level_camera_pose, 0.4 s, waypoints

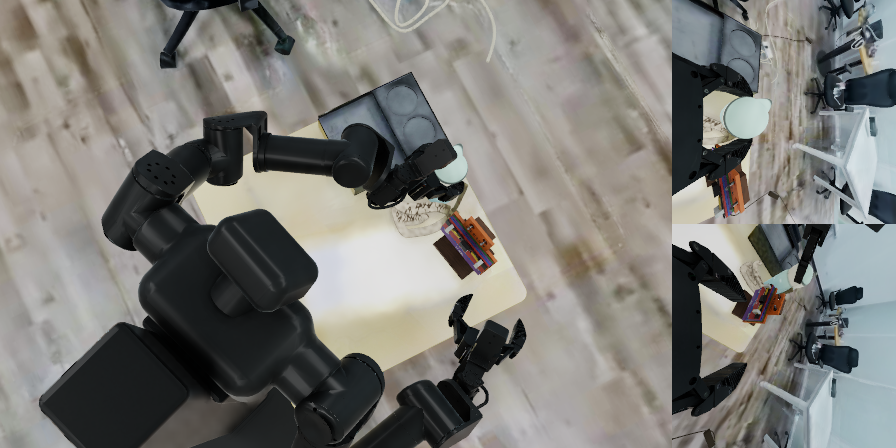R 338 1775 180, 39 58 72, 88 -1 -47, 105. L 250 1788 485, 60 72 33, 50 -1 -87, 77. Camera 1981, 0 98 20, 100 0 0
R584944295539558572588499453105 L563947371560572533550499413077

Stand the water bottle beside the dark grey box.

L563947371559573534550500413055
